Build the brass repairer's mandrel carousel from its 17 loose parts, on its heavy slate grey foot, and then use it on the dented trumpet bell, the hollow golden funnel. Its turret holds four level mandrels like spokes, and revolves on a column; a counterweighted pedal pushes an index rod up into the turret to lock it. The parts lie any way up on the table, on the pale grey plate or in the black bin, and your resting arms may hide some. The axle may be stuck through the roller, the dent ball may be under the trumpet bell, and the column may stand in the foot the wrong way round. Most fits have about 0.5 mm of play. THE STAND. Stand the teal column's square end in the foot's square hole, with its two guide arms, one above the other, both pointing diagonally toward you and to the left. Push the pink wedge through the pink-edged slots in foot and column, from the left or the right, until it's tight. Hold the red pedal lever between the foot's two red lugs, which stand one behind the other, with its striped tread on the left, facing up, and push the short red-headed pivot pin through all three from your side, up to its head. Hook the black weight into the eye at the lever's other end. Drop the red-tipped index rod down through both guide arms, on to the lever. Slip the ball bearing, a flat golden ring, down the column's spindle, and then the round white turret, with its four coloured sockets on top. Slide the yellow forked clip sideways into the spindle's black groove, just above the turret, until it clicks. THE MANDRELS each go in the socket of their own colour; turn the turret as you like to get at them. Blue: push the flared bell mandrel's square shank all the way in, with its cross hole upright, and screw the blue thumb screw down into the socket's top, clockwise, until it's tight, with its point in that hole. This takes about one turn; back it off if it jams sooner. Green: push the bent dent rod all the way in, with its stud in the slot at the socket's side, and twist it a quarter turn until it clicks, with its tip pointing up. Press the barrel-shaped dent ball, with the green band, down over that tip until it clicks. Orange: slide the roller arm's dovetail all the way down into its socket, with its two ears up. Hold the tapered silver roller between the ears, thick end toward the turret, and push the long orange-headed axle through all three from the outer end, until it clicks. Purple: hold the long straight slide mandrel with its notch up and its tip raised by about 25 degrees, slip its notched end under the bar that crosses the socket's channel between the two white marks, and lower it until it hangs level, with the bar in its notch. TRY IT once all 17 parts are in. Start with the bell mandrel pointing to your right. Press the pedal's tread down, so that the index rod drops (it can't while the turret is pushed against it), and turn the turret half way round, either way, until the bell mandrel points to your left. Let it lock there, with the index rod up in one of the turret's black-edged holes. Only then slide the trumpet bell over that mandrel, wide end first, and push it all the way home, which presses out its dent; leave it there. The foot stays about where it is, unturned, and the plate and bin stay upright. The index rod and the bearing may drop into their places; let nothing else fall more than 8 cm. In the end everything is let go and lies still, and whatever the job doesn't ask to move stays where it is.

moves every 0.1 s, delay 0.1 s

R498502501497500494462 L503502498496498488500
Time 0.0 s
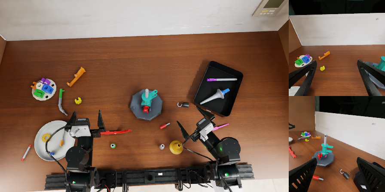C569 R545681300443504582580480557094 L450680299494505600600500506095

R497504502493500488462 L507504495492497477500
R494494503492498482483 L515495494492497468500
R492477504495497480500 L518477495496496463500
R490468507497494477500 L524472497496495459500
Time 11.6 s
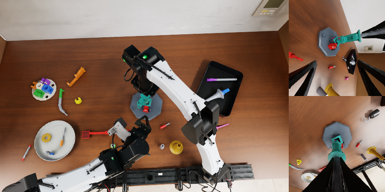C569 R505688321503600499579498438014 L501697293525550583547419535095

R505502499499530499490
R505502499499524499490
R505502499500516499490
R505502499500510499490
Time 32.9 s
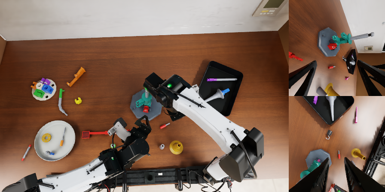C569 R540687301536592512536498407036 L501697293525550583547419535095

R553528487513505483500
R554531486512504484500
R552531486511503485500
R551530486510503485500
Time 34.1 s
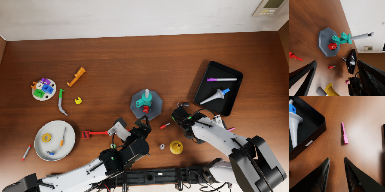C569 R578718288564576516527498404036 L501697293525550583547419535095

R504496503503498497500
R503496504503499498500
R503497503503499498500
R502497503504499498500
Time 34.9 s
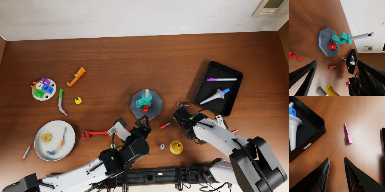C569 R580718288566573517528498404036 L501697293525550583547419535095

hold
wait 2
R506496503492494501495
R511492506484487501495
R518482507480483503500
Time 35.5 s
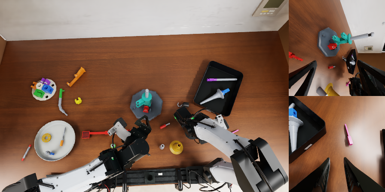C569 R581717288566574517529496405033 L501697293525550583547419535095

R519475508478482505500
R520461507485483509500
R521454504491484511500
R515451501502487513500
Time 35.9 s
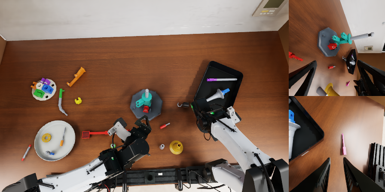C569 R591708288561579511539483409032 L501697293525550583547419535095

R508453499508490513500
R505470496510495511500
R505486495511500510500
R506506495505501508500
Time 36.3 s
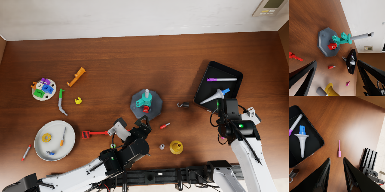C569 R597695286553582521543496410032 L501697293525550583547419535095

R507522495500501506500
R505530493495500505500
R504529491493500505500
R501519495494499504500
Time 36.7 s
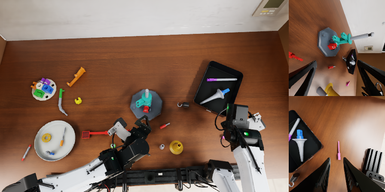C569 R600699284551583522538502407032 L501697293525550583547419535095

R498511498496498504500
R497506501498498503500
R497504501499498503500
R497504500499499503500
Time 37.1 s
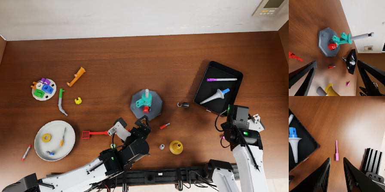C569 R601702283550584520538499407032 L501697293525550583547419535095

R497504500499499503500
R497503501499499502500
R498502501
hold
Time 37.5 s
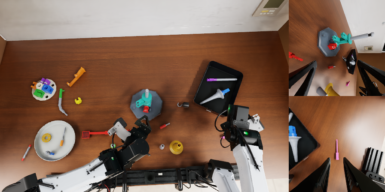C569 R600703283548585519539499408032 L501697293525550583547419535095

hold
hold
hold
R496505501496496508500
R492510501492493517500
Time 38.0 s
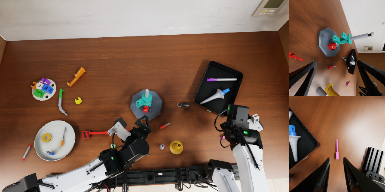C569 R600703283547586519539499408032 L501697293525550583547419535095

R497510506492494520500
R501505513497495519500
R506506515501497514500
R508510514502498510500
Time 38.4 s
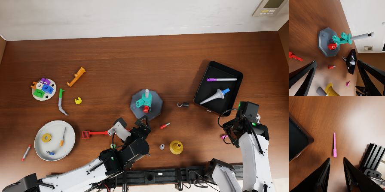C569 R601709282530595508540495408032 L501697293525550583547419535095

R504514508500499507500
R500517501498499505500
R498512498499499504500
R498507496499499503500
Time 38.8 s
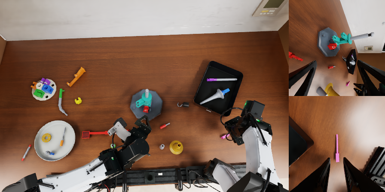C569 R602714284523597507540497408032 L501697293525550583547419535095

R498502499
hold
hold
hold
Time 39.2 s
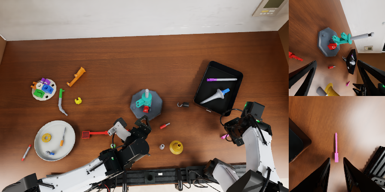C569 R602715283522597507541498409032 L501697293525550583547419535095

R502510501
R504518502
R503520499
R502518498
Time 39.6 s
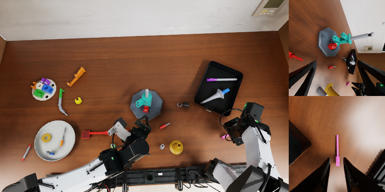C569 R603719284522597508541499409032 L501697293525550583547419535095

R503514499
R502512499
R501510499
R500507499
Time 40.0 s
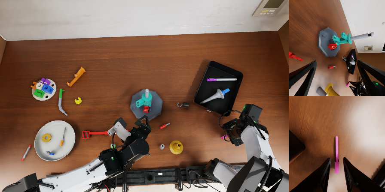C569 R604724284521597508541499409032 L501697293525550583547419535095

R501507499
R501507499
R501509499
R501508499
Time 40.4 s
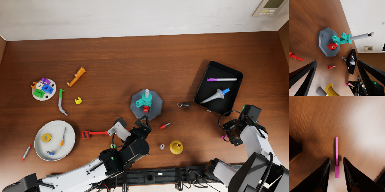C569 R605726285522597508541499409032 L501697293525550583547419535095

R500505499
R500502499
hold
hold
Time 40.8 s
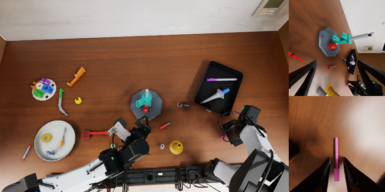C569 R605728284521597508541498409032 L501697293525550583547419535095

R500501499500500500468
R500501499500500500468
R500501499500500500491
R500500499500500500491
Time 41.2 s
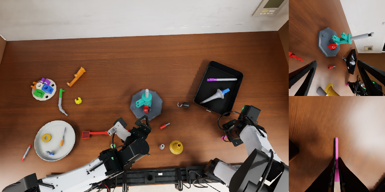C569 R605728284521597508541498409010 L501697293525550583547419535095

R500500499500500500491
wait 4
R500500500500500500522
R500500501500500500522
R497487500500500500516
R494474501
R495462505503499499500
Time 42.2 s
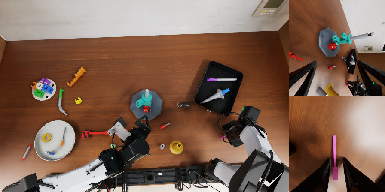C569 R603727281519598504541496409031 L501697293525550583547419535095

R500454514507500497500
R502465517507500496500
R503478516506500497500
R503487513504500498500
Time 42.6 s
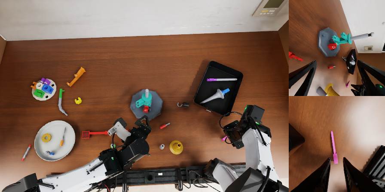C569 R602718280520598505542497409031 L501697293525550583547419535095

R503489511503501498500
R503489512503501498500
R503489512503501498500
R503491509503500499500
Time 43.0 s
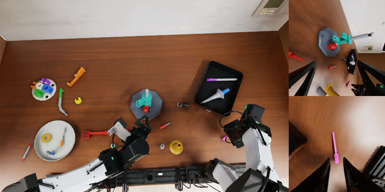C569 R602717282520598507542498409031 L501697293525550583547419535095

R501496504
R500498501
hold
hold
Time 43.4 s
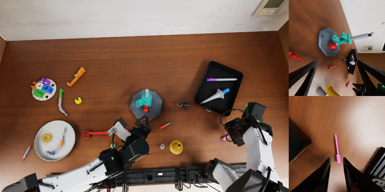C569 R602716283521598508541499409031 L501697293525550583547419535095

hold
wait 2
R501503498502494500500
R503507495503488500500
R502510495502489501500
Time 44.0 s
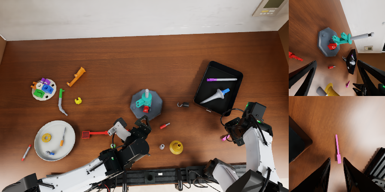C569 R603715284521597511543500410031 L501697293525550583547419535095

R498517490498491502500
R497523493497494503500
R497527493497497503500
R497528492496498503500
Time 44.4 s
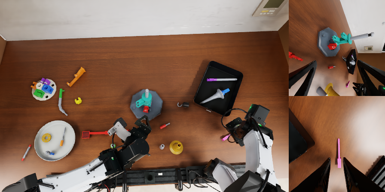C569 R605717286522596516550503413031 L501697293525550583547419535095

R496525490496499503500
R496520490496499503500
R496519489497499503500
R497519490497500503500
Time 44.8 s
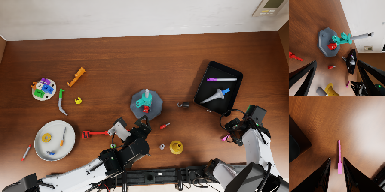C569 R605721286521597515550503414031 L501697293525550583547419535095

R496520490496500503500
R496520490496499503500
R496518490497499502500
R495515489497499502500
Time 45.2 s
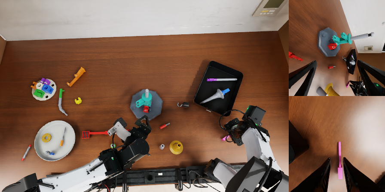C569 R606724287521597515550503414031 L501697293525550583547419535095

R495513489497500503500
R495512489497500503500
R495511489497500503500
R495510489497500502500
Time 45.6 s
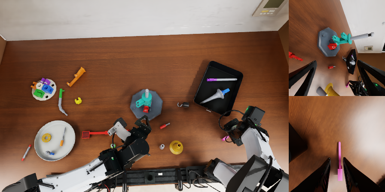C569 R606725286521597515550503414031 L501697293525550583547419535095

R495510489497500502500
R496508492497499502500
R498505496
R499503498
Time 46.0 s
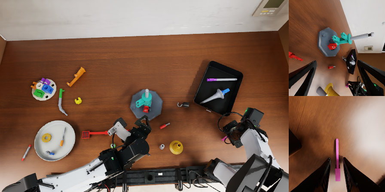C569 R605727284519597513550501414031 L501697293525550583547419535095

hold
hold
hold
R500500500500500500469
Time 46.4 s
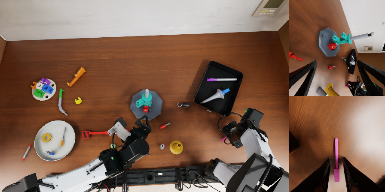C569 R605728284519597512551501414031 L501697293525550583547419535095

R500500500500500500469
R500500500500501500491
hold
hold
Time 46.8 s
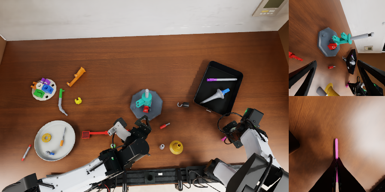C569 R605728284519597512551501414004 L501697293525550583547419535095

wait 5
R494488495498501503497 L507498495494507495460
R488475489496502506497 L514497491488514490460
R487455506507504504497 L520485490487519483474
R492440531522507499497 L526474490489523479492
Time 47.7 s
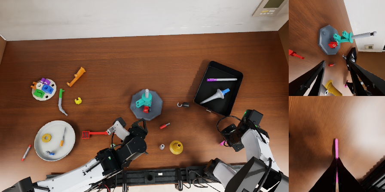C569 R600725278513599504550497413004 L501696292531554578544419538054

R485434546536508500497 L529461489493525476500
R471437546541506504497 L531452488495527475500
R459442542541504511497 L530446485499530475500
R452446539540502517497 L528441483501531475500
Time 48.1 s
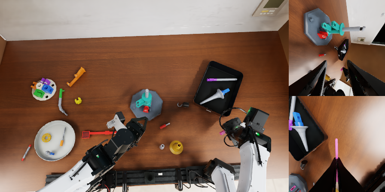C569 R595707289515592537545527415004 L505686292556548567530412537048

R447451533537498522497 L526437480506533476500
R443454527535495526497 L524432479509533477500
R440454520531490529497 L521434479512532480500
R438453514529487530497 L518436480514530482500
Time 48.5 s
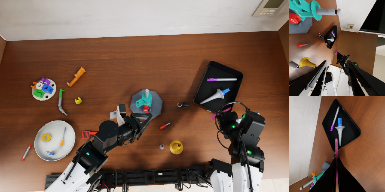C569 R580690302500567574539569439004 L510668290581528552515405527048

R437452507525483531497 L517448487513526487500
R437453500521480531497 L517459494511521491500
R440457494517478530497 L522474498508516495500
R443461488514476528497 L527486500504512497500
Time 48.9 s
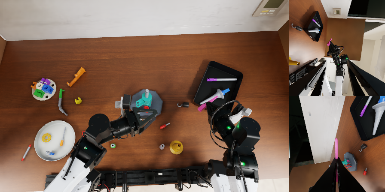C569 R561673307470535589523593471004 L514652289593508537504401511048

R450468484509477524497 L528494499502509499500
R455472483506478520497 L529496496501508500500
R462476484504480516497 L519495497501505499500
R468479485503482514497 L510492499502503499500
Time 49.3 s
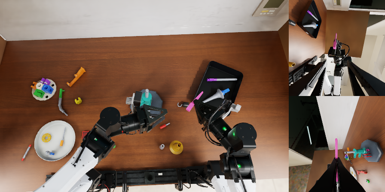C569 R546661304444512582505599489004 L522654289596509528506401512048

R475489488501486510497 L505490500
R479497491498488507497 L504490500
R487501495497492504497 L504491500
R492500496498495502497 L504492500
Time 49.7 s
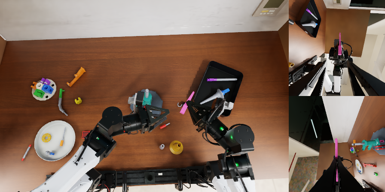C569 R539657302433504574496599491004 L523653289596509527506401511048

R495499496500497501497 L503493500
R496498497 L502496499
R496498497 L501498499
R496498497
